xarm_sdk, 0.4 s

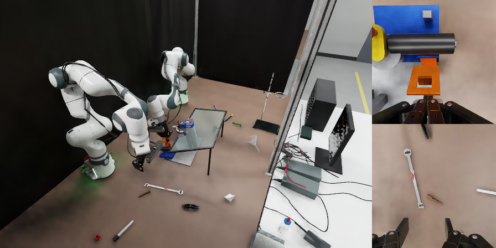R 394 -538 282, -4 5 -100, 3 -100 -6, 57. L 257 -128 91, 25 5 -97, -95 -15 -26, 1. Camera 954 -1103 1122, -39 70 -60, 88 48 0
right.set_servo_cartesian([394.1, -538.4, 282.4, -176.8, 2.1, 2.1])
right.set_gripper_position(553)
left.set_servo_cartesian([257.0, -127.7, 90.7, -165.2, 0.5, -80.7])
left.set_gripper_position(7)

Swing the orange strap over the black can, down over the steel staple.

right.set_servo_cartesian([394.0, -538.4, 282.5, -176.9, 2.1, 2.1])
right.set_gripper_position(550)
left.set_servo_cartesian([260.4, -151.1, 100.2, -165.1, 0.3, -80.7])
left.set_gripper_position(5)
